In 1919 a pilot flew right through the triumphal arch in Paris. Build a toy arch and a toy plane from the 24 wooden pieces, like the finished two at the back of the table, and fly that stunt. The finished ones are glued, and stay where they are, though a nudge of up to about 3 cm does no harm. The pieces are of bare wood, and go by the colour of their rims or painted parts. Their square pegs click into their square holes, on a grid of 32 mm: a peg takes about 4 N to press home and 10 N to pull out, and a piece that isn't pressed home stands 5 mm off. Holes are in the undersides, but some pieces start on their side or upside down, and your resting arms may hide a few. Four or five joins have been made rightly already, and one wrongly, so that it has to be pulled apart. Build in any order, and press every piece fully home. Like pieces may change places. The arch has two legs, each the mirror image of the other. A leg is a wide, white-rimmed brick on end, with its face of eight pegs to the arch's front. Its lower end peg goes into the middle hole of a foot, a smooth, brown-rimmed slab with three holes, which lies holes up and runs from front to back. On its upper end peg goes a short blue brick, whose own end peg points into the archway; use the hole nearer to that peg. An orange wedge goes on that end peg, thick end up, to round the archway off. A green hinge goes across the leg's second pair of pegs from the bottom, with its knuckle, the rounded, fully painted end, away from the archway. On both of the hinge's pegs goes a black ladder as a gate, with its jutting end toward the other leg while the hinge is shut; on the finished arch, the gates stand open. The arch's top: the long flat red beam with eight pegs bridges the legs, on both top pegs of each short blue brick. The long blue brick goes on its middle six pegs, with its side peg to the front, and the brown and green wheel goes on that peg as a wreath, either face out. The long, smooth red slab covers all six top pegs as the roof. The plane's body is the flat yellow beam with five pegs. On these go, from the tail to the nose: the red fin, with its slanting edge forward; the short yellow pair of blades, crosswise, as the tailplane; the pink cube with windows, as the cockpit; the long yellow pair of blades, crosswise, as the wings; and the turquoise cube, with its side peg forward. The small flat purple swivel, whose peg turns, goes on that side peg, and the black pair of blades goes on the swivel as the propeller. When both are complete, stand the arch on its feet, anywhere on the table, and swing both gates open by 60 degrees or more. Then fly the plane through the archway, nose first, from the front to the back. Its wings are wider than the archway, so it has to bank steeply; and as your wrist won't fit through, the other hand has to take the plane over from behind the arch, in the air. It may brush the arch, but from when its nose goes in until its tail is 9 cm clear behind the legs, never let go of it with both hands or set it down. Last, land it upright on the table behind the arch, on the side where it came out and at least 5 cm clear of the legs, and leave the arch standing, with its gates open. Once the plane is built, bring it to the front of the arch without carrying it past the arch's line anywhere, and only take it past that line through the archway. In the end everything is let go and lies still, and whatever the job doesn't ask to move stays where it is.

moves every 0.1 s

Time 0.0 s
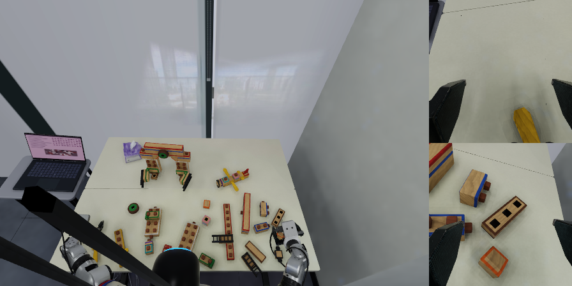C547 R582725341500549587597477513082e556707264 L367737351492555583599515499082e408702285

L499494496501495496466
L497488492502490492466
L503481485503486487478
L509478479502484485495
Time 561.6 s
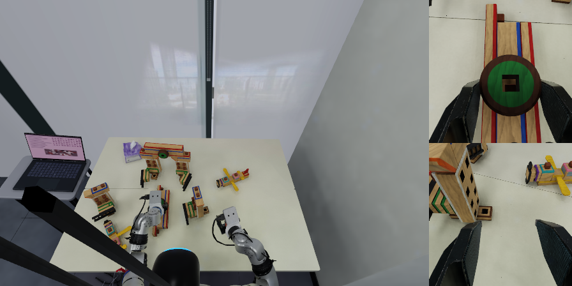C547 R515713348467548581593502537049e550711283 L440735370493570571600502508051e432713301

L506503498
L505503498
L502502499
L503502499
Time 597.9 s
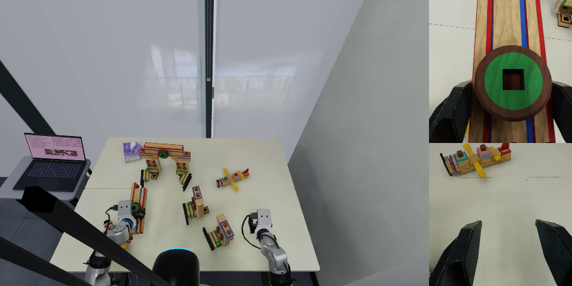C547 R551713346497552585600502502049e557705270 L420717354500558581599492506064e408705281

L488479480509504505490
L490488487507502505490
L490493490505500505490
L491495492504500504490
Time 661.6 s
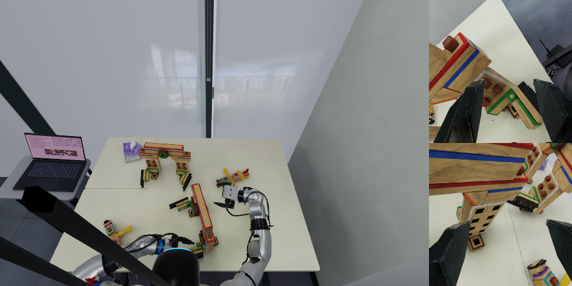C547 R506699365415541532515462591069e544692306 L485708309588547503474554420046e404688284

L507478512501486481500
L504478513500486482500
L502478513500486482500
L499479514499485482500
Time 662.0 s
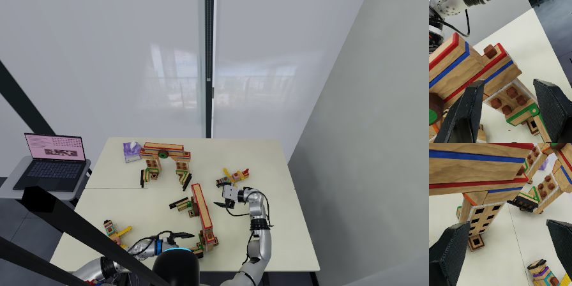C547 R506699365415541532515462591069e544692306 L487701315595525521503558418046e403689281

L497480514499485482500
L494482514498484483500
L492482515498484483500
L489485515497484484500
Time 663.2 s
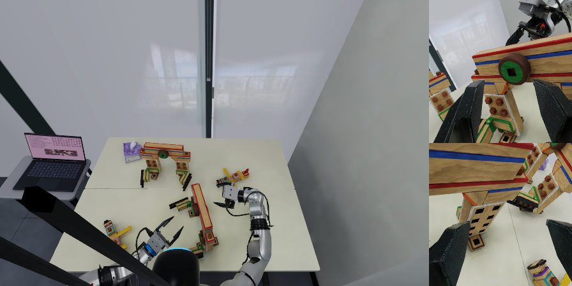C547 R506699365415541532515462591069e544692306 L470692332565488575574530441046e402689274

L470506513494480490500
L469508511494481490500
L468510510494481491500
L466513508493480492500
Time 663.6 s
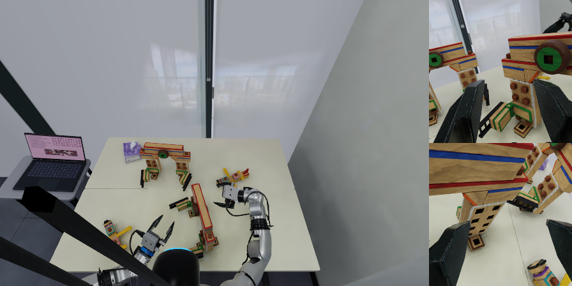C547 R506699365415541532515462591069e544692306 L461694335547487587588519456046e401690272

L466515506493479493500
L465517502492479493500
L466519499492480493500e499497496
L466521496491480494500
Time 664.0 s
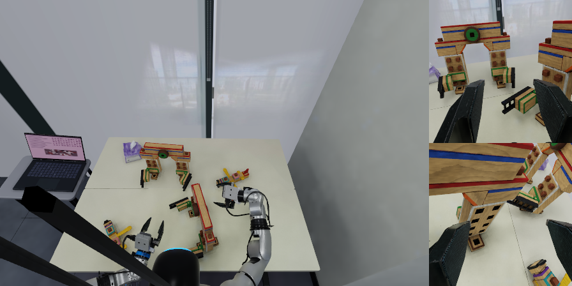C547 R506699365415541532515462591069e544692306 L447700337520493598598507481046e401690269

L466522494491480495500
L466524490491480495500
L466524488491481495500
L467525485490481496500
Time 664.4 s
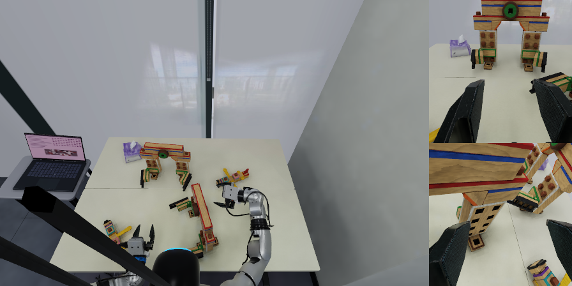C547 R506699365415541532515462591069e544692306 L436707334498502600600500502046e401690267

L468525483490481496500
L470525480490481497500
L471526477490481497500
L481518483492488498500
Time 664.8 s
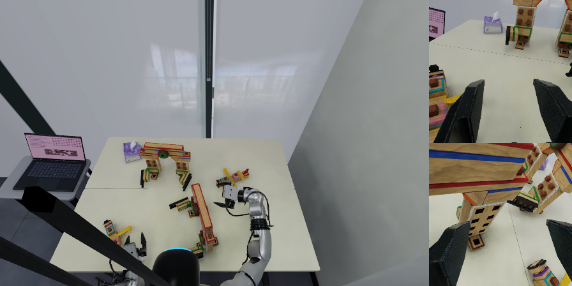C547 R506699365415541532515462591069e544692306 L425716328475514596597497525046e401691265

L483518481492488498500
L482521477491487498500
L486519479492489498500
L487518478492489497500
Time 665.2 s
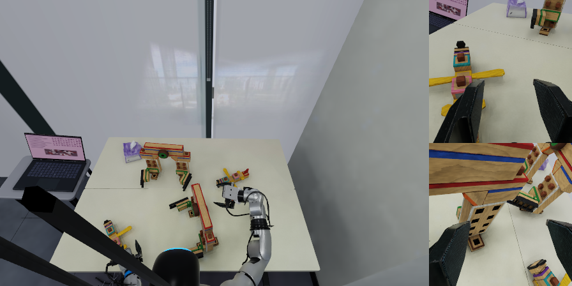C547 R506699365415541532515462591069e544692306 L418723321461524589591497541046e401692262

L488518476491489496500
L489519476491489496500e502506483
L491517481493492498500e503508482
L492514487495494499500
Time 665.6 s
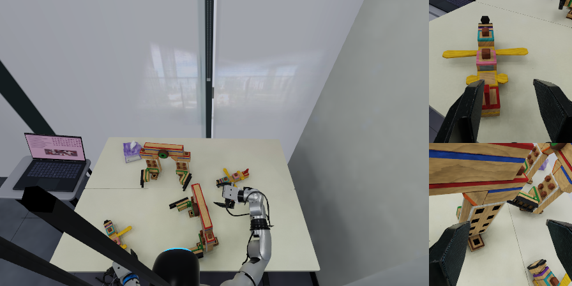C547 R506699365415541532515462591069e544692306 L415728314451533581585498552046e402694258

L493512492496496500500
L494513492495496499500
L496513491495496499500
L497512491496497499500e504506487
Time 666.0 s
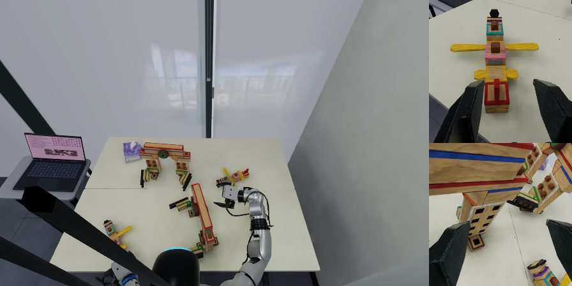C547 R506699365415541532515462591069e544692306 L412732312447535577582499557046e403696256

L497512491496498500500e505507485
L496510493496498500500
L497508495497499501500
L498507495497499500500
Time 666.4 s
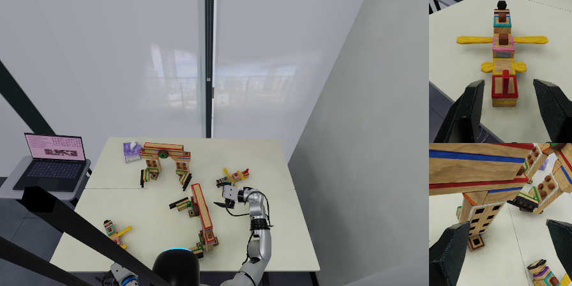C547 R506699365415541532515462591069e544692306 L410734311445537575580500560046e404698252

L500506495497499500500
L501504496e502501494
L501504496e502501494
L501503496
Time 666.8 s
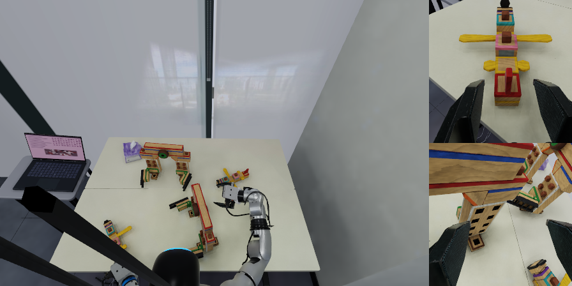C547 R506699365415541532515462591069e544692306 L410735311444537574580501560046e405698251

L502502497
L502503497
L502501498
hold
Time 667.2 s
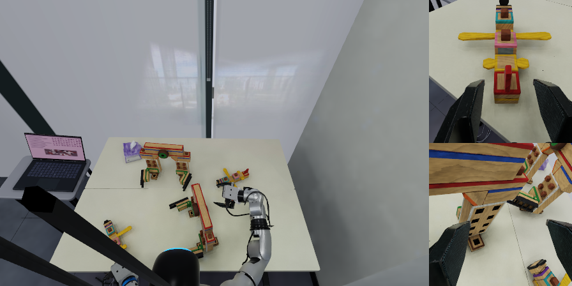C547 R506699365415541532515462591069e544692306 L411735310444538574580501560046e405698251

hold
hold
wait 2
L497510504
L494518507500500499500
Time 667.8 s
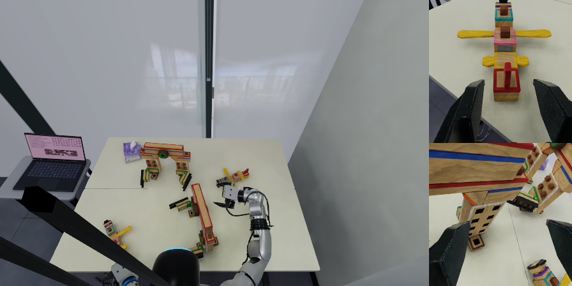C547 R506699365415541532515462591069e544692306 L411737311445538574580501560046e405699251

L492521507
L492519505
L494515505
L494513505e505510497
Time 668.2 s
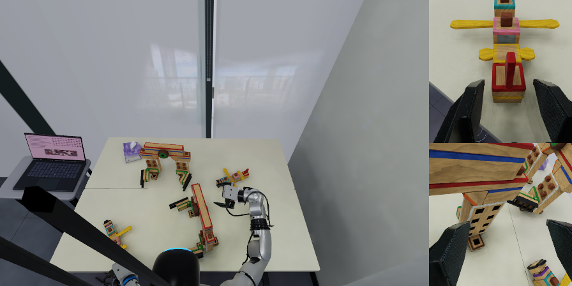C547 R506699365415541532515462591069e544692306 L409743313445539574580501559046e406703251

L495511504e505508496
L495507503
L495506504
L495507504
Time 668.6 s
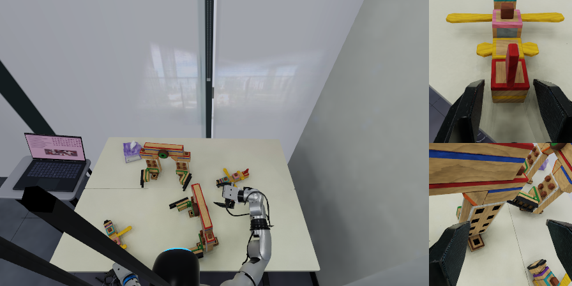C547 R506699365415541532515462591069e544692306 L408745314445540574580501559046e407705250

L495508504
L495507503
L497504502500499500460
L498502501500499499460
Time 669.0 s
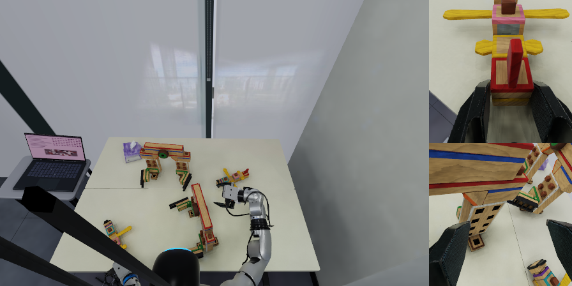C547 R506699365415541532515462591069e544692306 L407747315445539574580501560032e408706250

L498501500500499499467
L498501500500499500470
L498500500500500500470
L498500500500500500470
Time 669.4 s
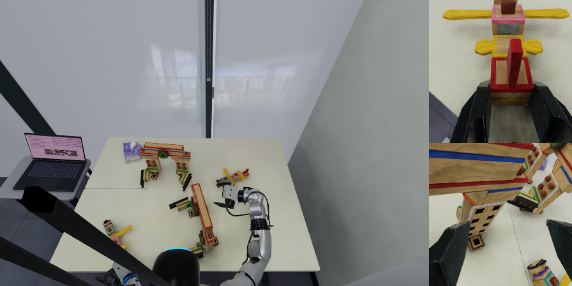C547 R506699365415541532515462591069e544692306 L407747315445539574580500560031e408706250

hold
hold
hold
hold
R504510497505501496476 L500494500
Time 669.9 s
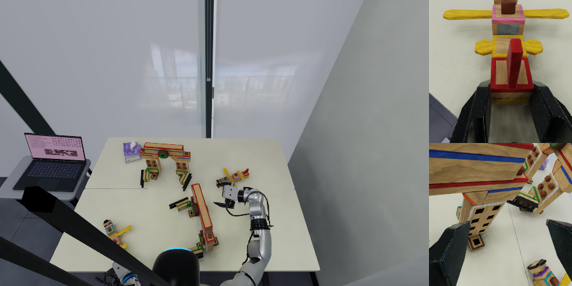C547 R506700365415541532516462591065e544693305 L407747315445539574580500560031e408706251

R508521494510502493476 L500488500
R512528489516503489485 L501477501500501501490
R513525488520503489500 L502468504502502501490
R514520487521503488500 L504469507502508506490
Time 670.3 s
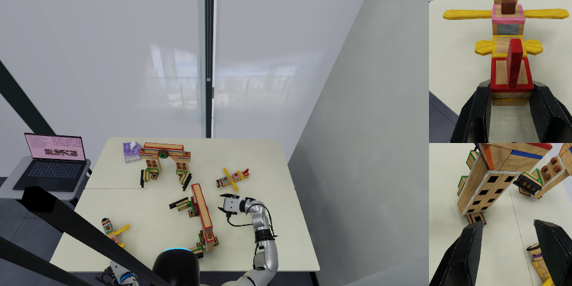C547 R510710361421546540515450585046e549698298 L406742314445540573581503559031e405701251

R514515487521503488500 L507474509502513510490
R516511486521504486500 L508481510502517513490
R517510485520504486500 L510484512503519514490
R517507484520503485500 L510488511504520513490
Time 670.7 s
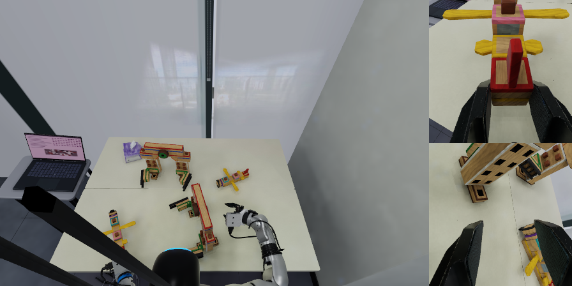C547 R517718355431547555508429570046e556700285 L408735317455533583590516542031e403694254

R517506484519503485500 L510491510504520514490
R516505484518503484500 L511492509504521513490
R515504484517503483500 L513493509504521512490
R512506488516503482500 L514494508504521511490
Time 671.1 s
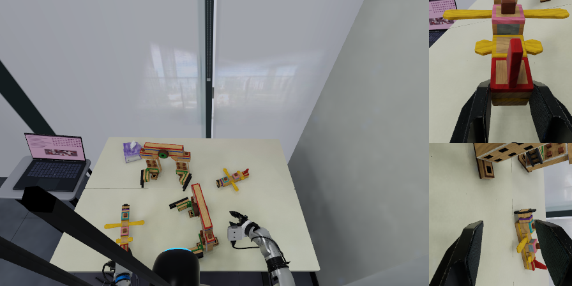C547 R522722348442548566496418556046e559699275 L412734320472525593593530520031e402690255

R510508493516503481500 L516495507504521511490
R506505498511502487500 L517496506504522511490
R505502500506501493500 L518497505504522510490
R503499501502501498500 L518497504505522509490
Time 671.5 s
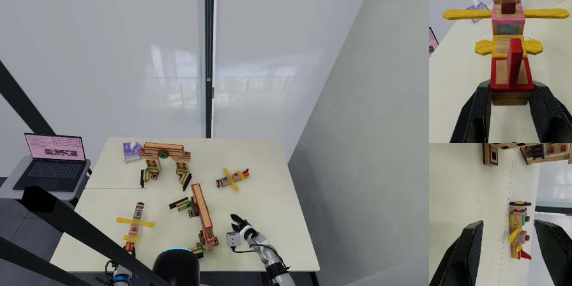C547 R523724347449547572486413547046e560698271 L417733322493520598591541498031e401689257

R503500500 L519496504505522509490
R503501500 L519496503505523509490
R503501500 L520496502505523508490
R502501500 L520497502506522508490
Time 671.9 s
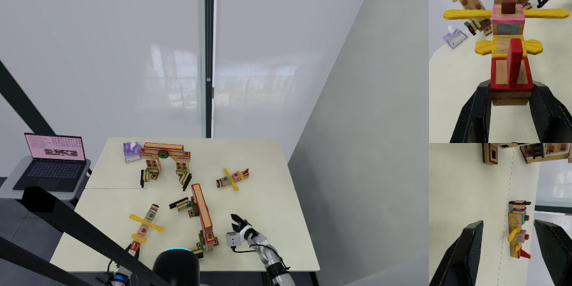C547 R524724347450547573486413547046e560698271 L422733323514516598584550479031e401689258

L520497501506522508490
L519497501506522508490
L518497501506522507490
L518497502507522507490
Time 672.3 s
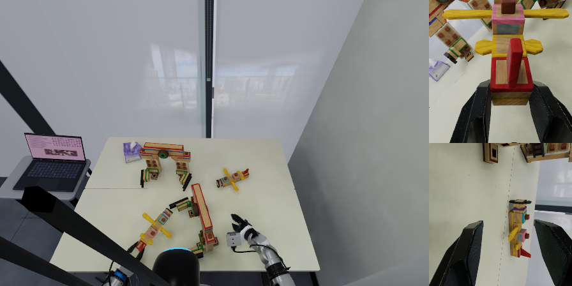C547 R524724347450547573486413547046e560698271 L430732324541512590569561461031e401690259

L517497502507521507490
L516497503507521509490
L514496504508520509490
L512495506509519510490
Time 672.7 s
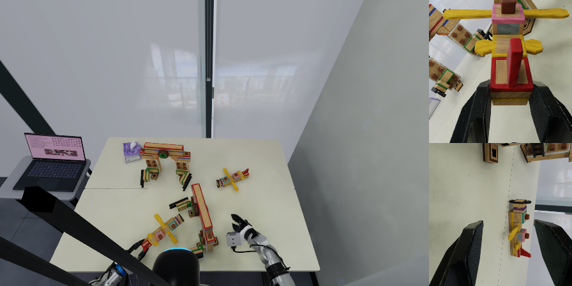C547 R524724347450547573486413547046e560698271 L436731325561511578550571451031e402694262

L511495508509518510490
L508494511509517512490
L507494514509516513490
L508497519509514515490
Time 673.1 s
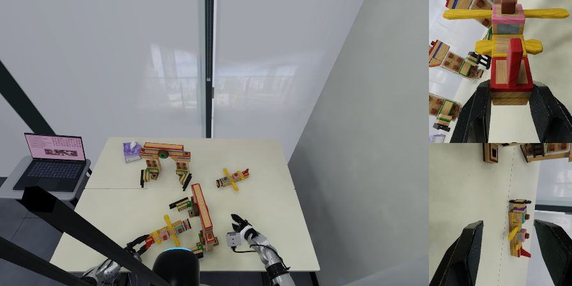C547 R524724347450547573486413547046e560698271 L439730329574514565527583451031e402697267

L510499522509512516490
L519502520506507511490
L525503516503502505490
L528501513
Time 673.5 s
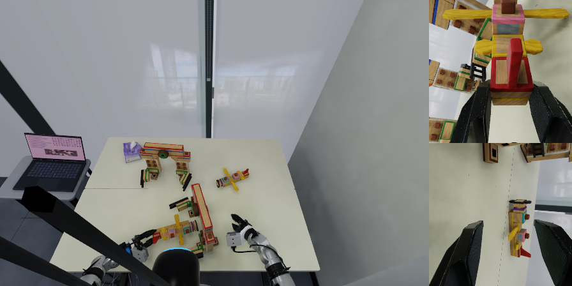C547 R524724347450547573486413547046e560698271 L445732334578521559512587453031e403700272

L524497511
L519495510503500499490
L517494509503500499490
L515494508503500499490
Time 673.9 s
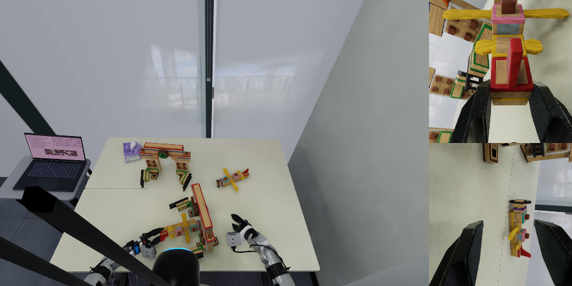C547 R524724347450547573486413547046e560698271 L452734337577521560512587453031e404703273

L513493507
L510493507
L510493506
L510494506
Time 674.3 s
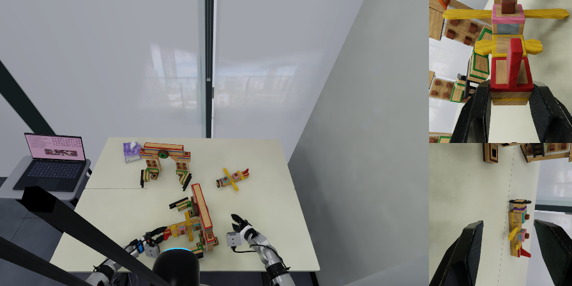C547 R524724347450547573486413547046e560698271 L455734338577521560512588453031e405704274

L510494506
L509494506
L506494504
L504494503
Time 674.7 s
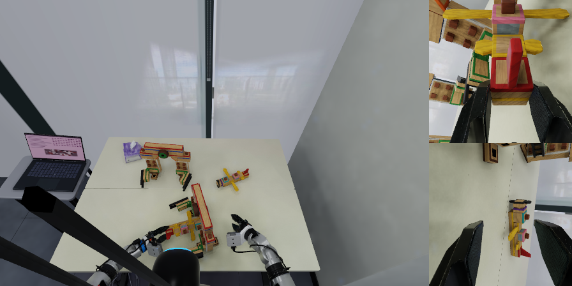C547 R524724347450547573486413547046e560698271 L457734339577521560512588454031e406705274

L502494503
L502494503
L502494503
L502494503
L501494503
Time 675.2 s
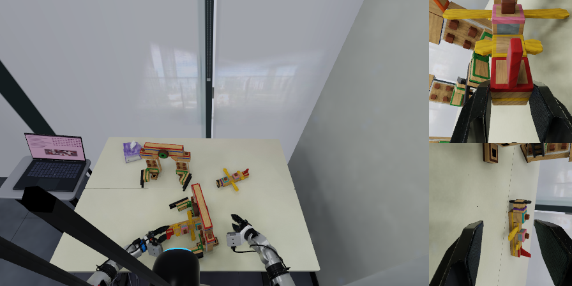C547 R524724347450547573486413547046e560698271 L458733339578521560512588454031e406705274

L501495502
L501496502
L500496501
L500497501
